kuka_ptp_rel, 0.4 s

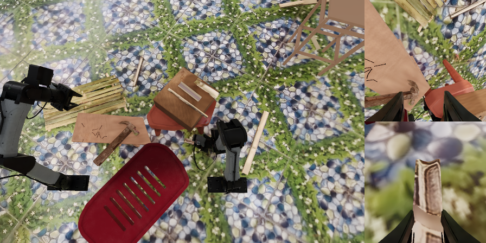R joints 10 135 27 40 -42 -58, 244 -266 31, 17 71 -68, 97 -23 0, 29. L joints -12 106 117 -83 13 -76, 375 303 413, 24 -29 -93, 83 -43 35, 44. Camera 57 -181 1199, 27 0 -96, 1 -100 0

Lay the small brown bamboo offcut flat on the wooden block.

R: PTP_REL {A1 -1.07, A2 -30.20, A3 -10.24, A4 -24.68, A5 -4.20, A6 -4.89}
R: GRIP(0.0)
L: GRIP(45.5)
